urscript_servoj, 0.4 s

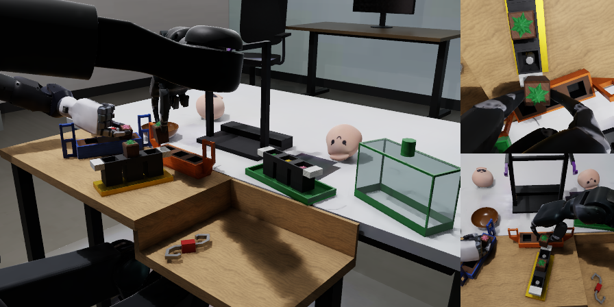R joints -74 -30 72 4 -9 2 34, 450 1 117, -5 3 -100, 36 93 1, 27, tips -3 94 169, -4 139 184, -15 93 120, -33 96 122, -55 97 119. L joints -43 50 -60 32 117 13 64, 490 203 57, 89 -35 -29, -40 -91 -13, 26, tips -1 110 158, 0 160 167, 8 104 106, 27 105 107, 46 109 110. Camera -155 -801 418, 67 66 -34, 70 -72 -1
servoj([-1.2833, -0.5292, 1.2497, 0.0630, -0.1657, 0.0407, 0.5861]) # right
rq_move(177) # right
set_thumb([-0.003, 0.094, 0.169]) # right
set_index([-0.004, 0.139, 0.184]) # right
set_middle([-0.015, 0.093, 0.120]) # right
set_ring([-0.033, 0.096, 0.122]) # right
set_little([-0.055, 0.097, 0.119]) # right
servoj([-0.7586, 0.8694, -1.0536, 0.5543, 2.0462, 0.2235, 1.1143]) # left
rq_move(182) # left
set_thumb([-0.001, 0.110, 0.158]) # left
set_index([0.000, 0.160, 0.167]) # left
set_middle([0.008, 0.104, 0.106]) # left
set_ring([0.027, 0.105, 0.107]) # left
set_little([0.046, 0.109, 0.110]) # left

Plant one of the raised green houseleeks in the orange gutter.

servoj([-1.2698, -0.4785, 1.2593, 0.0320, -0.3288, 0.3643, 0.5165]) # right
rq_move(208) # right
set_index([-0.004, 0.140, 0.185]) # right
rq_move(211) # left
